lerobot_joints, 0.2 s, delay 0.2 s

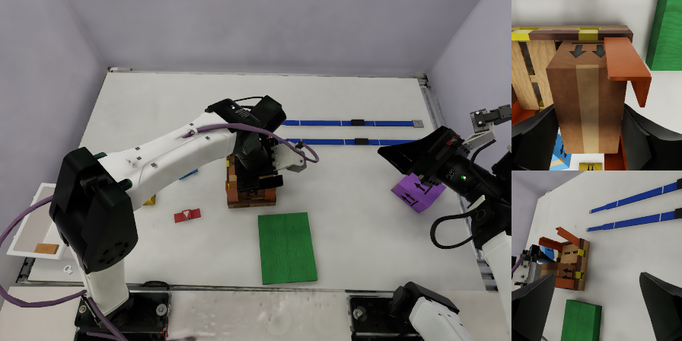R joints -24 57 38 -7 -50 22, 300 -286 215, 83 47 -29, 19 -73 -65, 91. L joints -44 115 96 -59 10 41, 298 22 94, 4 -26 -96, -100 -9 -2, 60. Camera 9 3 706, 45 1 -89, 2 -100 -1
{"right_j1.pos": -24.2, "right_j2.pos": 57.4, "right_j3.pos": 37.8, "right_j4.pos": -7.1, "right_j5.pos": -49.8, "right_j6.pos": 21.7, "right_grip.pos": 99, "left_j1.pos": -44.5, "left_j2.pos": 115.5, "left_j3.pos": 96.3, "left_j4.pos": -59.3, "left_j5.pos": 9.6, "left_j6.pos": 41.3, "left_grip.pos": 65}

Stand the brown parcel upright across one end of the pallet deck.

{"right_j1.pos": -24.2, "right_j2.pos": 57.4, "right_j3.pos": 37.8, "right_j4.pos": -7.1, "right_j5.pos": -49.8, "right_j6.pos": 21.7, "right_grip.pos": 100, "left_j1.pos": -45.1, "left_j2.pos": 114.6, "left_j3.pos": 97.9, "left_j4.pos": -62.6, "left_j5.pos": 9.7, "left_j6.pos": 40.7, "left_grip.pos": 52}
